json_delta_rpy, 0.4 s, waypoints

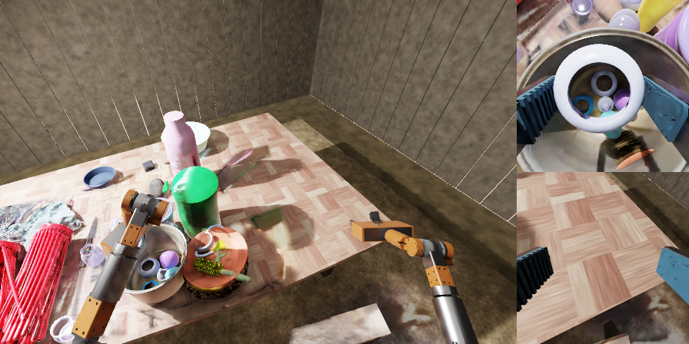R 599 -392 130, 74 0 -68, 2 -100 3, 88. L 468 397 191, 15 35 -92, 91 -42 -1, 67. Base. Camera 58 2 885, 73 0 -68, 1 -100 0

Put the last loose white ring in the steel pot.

{"right": {"position": {"x": 0.1, "y": 0.1, "z": 0.2}}, "left": {"position": {"x": 8.7, "y": -9.3, "z": -92.6}, "grip": 0.61}}
